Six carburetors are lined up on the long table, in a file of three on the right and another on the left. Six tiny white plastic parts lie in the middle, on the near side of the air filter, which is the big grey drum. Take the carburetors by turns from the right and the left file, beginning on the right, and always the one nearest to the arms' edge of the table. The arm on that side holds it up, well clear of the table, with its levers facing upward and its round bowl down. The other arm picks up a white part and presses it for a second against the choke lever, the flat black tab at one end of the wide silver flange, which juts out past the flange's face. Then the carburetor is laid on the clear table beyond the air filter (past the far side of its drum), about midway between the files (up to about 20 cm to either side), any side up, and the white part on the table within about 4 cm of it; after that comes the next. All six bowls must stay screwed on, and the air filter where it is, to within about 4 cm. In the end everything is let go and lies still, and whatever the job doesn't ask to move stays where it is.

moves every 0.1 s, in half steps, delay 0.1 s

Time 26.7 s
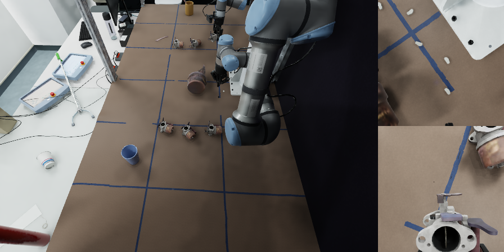C556 R554736630494599486473512596068 L544724479500600500578500437000

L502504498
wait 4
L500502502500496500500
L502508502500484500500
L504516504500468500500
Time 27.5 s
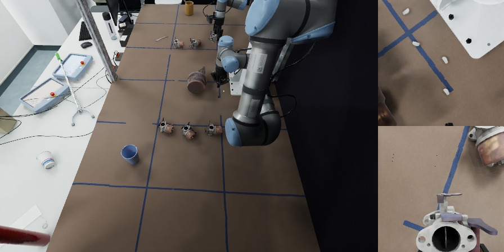C556 R555737630495599486474512596068 L544725479500600500577500436000

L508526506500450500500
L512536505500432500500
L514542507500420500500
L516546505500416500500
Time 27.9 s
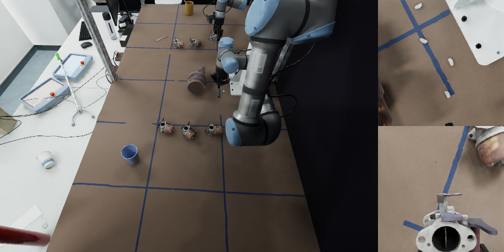C556 R555737630495599486474512596068 L545728479500600500587500451000

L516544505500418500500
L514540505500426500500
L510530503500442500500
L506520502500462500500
